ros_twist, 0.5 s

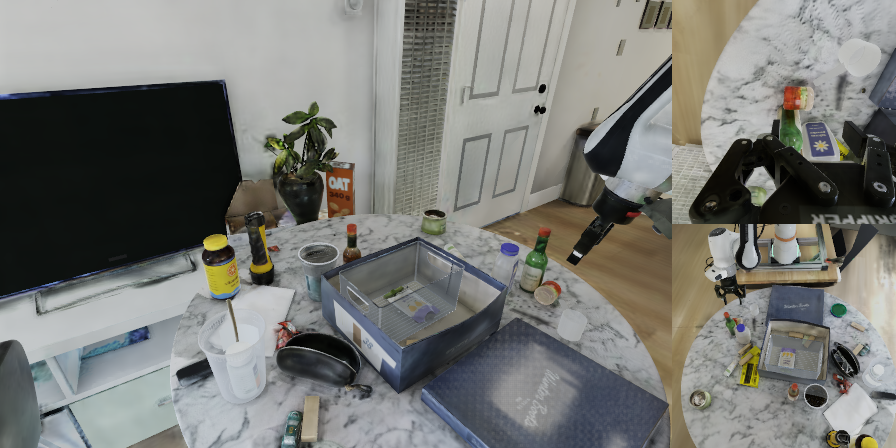R 373 -265 149, 27 0 -96, 3 100 0, 72. Camera 252 595 587, 65 -61 -45, -69 -72 -2

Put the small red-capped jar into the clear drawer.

twist: {linear: {x: 0.035, y: -0.003, z: -0.125}, angular: {x: -0.01, y: 0.00, z: 0.00}}
gripper: {position: 0.072}
